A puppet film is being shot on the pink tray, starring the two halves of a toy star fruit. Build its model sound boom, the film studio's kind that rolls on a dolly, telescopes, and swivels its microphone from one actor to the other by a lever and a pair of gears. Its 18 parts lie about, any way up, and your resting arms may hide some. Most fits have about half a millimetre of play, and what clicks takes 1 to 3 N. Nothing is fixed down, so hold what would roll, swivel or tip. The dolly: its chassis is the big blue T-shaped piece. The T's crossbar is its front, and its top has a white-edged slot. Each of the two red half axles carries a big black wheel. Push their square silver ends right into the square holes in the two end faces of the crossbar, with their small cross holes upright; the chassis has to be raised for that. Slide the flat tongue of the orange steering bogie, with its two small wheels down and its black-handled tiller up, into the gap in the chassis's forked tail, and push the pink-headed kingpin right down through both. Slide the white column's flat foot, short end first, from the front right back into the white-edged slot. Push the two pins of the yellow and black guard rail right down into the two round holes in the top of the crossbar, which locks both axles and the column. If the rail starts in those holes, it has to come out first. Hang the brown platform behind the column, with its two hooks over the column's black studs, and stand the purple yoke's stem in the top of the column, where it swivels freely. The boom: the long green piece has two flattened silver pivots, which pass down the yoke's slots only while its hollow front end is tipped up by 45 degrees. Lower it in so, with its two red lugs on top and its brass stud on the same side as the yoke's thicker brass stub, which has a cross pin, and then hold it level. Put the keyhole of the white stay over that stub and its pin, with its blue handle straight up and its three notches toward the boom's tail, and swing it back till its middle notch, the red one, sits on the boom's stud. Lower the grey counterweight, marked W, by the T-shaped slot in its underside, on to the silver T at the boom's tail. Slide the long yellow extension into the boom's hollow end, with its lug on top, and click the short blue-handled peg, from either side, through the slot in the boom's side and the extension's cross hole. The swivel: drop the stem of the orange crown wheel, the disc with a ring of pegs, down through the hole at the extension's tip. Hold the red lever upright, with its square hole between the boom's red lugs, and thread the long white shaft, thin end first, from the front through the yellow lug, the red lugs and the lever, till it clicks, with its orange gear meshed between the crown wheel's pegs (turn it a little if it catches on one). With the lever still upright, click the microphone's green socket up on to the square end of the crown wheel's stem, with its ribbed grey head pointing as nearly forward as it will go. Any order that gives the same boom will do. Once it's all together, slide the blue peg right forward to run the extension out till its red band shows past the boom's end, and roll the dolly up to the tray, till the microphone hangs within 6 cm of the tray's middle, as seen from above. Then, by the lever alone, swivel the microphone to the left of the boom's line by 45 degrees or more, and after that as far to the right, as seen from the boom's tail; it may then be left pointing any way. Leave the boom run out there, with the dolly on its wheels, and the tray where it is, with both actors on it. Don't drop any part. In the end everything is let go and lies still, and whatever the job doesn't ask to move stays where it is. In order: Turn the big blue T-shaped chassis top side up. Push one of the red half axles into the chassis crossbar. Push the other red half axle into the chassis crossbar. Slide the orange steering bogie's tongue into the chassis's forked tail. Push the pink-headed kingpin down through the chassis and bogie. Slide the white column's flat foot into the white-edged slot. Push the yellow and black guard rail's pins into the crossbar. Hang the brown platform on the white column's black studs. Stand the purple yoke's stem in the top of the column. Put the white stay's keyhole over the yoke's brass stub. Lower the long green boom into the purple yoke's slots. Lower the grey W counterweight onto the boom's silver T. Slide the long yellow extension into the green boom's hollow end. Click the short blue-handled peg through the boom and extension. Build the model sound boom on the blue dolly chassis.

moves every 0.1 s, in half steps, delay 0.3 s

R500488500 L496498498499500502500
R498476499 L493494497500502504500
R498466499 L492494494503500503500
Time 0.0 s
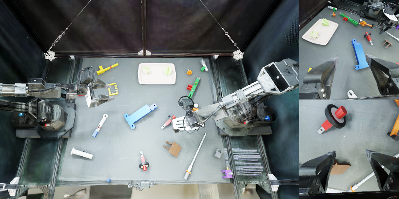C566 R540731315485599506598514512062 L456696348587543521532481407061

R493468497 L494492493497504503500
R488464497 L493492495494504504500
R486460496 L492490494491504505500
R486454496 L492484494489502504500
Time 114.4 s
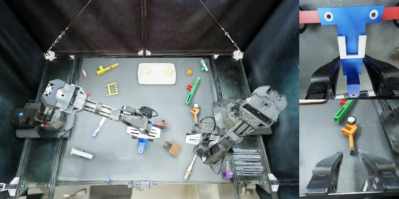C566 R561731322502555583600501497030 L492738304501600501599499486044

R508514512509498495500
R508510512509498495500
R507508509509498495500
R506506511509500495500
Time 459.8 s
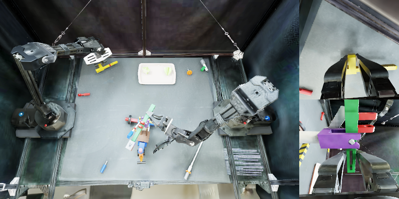C566 R495696324413499550498400495018 L425737413482596521584504554016

L509474495
L523468488497506497490
L534470482493512495490
L543472475487522490490
L547474472480530485490
L548474475480534481490
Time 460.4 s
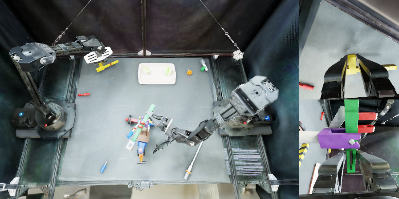C566 R495696324413499550498400495018 L427733412484597520585504552016

L548476475481534479490
L548476475482534477490
L545478476482532477490
L544476480484532476490
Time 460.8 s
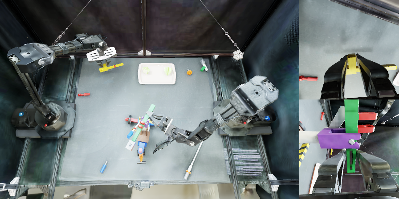C566 R495696324413499550498400495018 L434729408493599513593502536016

L541478481487532475490
L541478481488532473490
L541478481488532473490
L540476483489530471490
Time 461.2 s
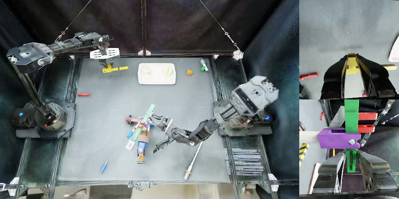C566 R495696324413499550498400495018 L443726402508600502599492513016

L540478483490530472490
L541480481490530472490
L541480481491530470490
L540482483492530468490
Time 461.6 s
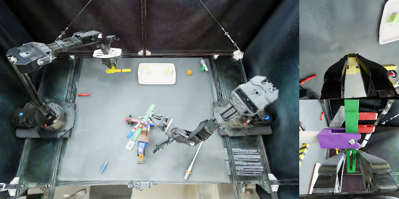C566 R495696324413499550498400495018 L450722398523597491597477491016

L540486483492530468490
L540488483494528469490
L542488483495528467490
L542490483495528467490
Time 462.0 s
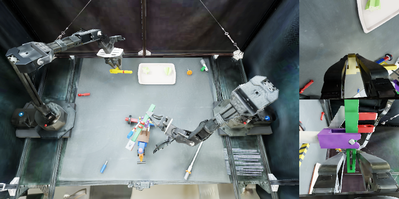C566 R495696324413499550498400495018 L458717393538590480585457469016

L542488483495526465490
L542486483496524463490
L542486483496524463490
L542486483499524462490
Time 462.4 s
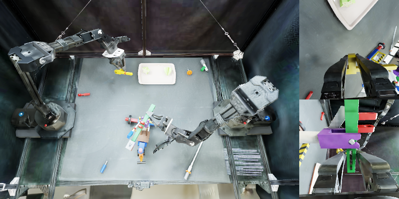C566 R495696324413499550498400495018 L466713389550581470567442454016

L542486483499524462490
L544486480500522461490
L545484480500520459490
L546484479502518460490
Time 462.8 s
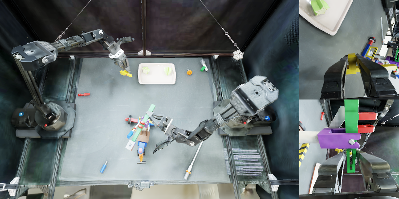C566 R495696324413499550498400495018 L472710386559571462546431444016

L545486476500518459490
L544488473502518460490
L544488473502516460490
L545486471503514458490
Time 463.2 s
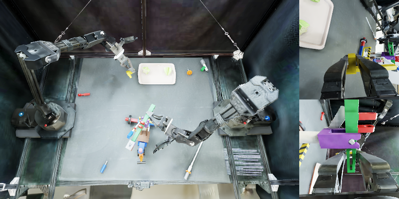C566 R495696324413499550498400495018 L479707383569557456520426436016

L543488471503514458490
L543488471503512458490
L542488473503508458490
L542488474506506457490
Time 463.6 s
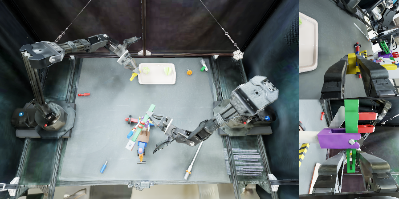C566 R495696324413499550498400495018 L488702379577540449490430429016

L542488473506506457490
L543490475505502459490
L541488476507500459490
L542486474507498457490
